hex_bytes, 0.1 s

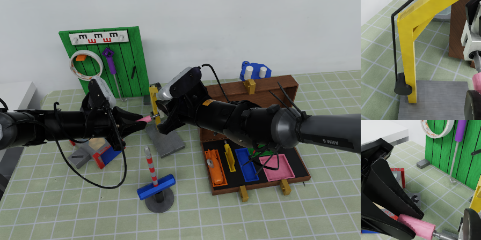R -60 417 423, -72 35 60, 64 -1 77, 13. L -119 451 394, 78 47 41, 46 0 -89, 13. Camera 588, -4 75 66, 100 5 0

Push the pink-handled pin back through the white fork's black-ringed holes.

800800800800800800FFF81280181C800800800FFF
